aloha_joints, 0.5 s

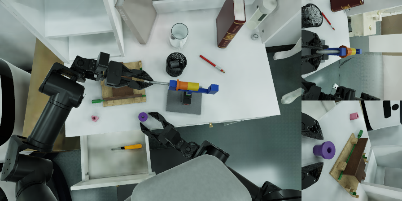R joints 13 -28 43 -108 -8 9 -2, 321 52 23, 65 65 -40, 70 -71 0, 52. L joints -39 39 -41 -89 30 11 -74, 429 20 230, -20 -92 -34, -98 21 0, 10. Camera 201 41 1003, 20 -2 -98, -10 -99 0
[-0.674, 0.686, -0.718, -1.558, 0.521, 0.188, -1.291, 0.10, 0.228, -0.483, 0.757, -1.894, -0.136, 0.159, -0.036, 0.56]

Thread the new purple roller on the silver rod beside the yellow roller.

[-0.674, 0.686, -0.718, -1.558, 0.521, 0.188, -1.291, 0.00, 0.202, -0.457, 0.764, -1.859, -0.133, 0.162, -0.030, 0.57]
